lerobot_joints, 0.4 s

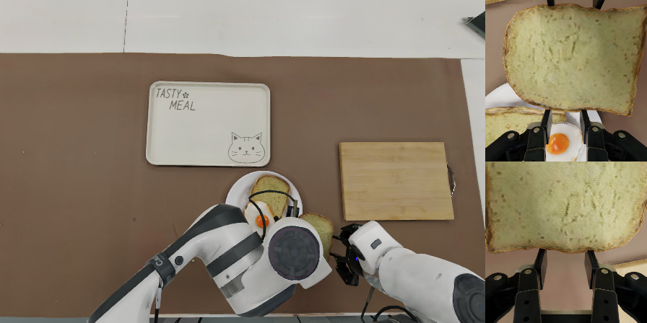R joints 19 -25 0 -160 11 140 -67, 353 -255 86, 4 14 -99, 98 -19 1, 41. L joints -30 23 -29 -106 3 133 46, 385 -133 79, -6 -17 -98, -98 19 2, 36. Camera 471 3 757, 15 -2 -99, 1 -100 2
{"right_j1.pos": 18.5, "right_j2.pos": -25.1, "right_j3.pos": 0.2, "right_j4.pos": -159.6, "right_j5.pos": 10.6, "right_j6.pos": 139.6, "right_j7.pos": -66.6, "right_grip.pos": 46, "left_j1.pos": -30.3, "left_j2.pos": 22.6, "left_j3.pos": -28.6, "left_j4.pos": -105.9, "left_j5.pos": 3.0, "left_j6.pos": 133.3, "left_j7.pos": 46.5, "left_grip.pos": 41}

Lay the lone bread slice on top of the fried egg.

{"right_j1.pos": 22.9, "right_j2.pos": -13.6, "right_j3.pos": 4.7, "right_j4.pos": -149.5, "right_j5.pos": 13.6, "right_j6.pos": 142.7, "right_j7.pos": -60.3, "right_grip.pos": 46, "left_j1.pos": -21.2, "left_j2.pos": 12.6, "left_j3.pos": -29.8, "left_j4.pos": -118.1, "left_j5.pos": -5.5, "left_j6.pos": 137.1, "left_j7.pos": 58.7, "left_grip.pos": 41}
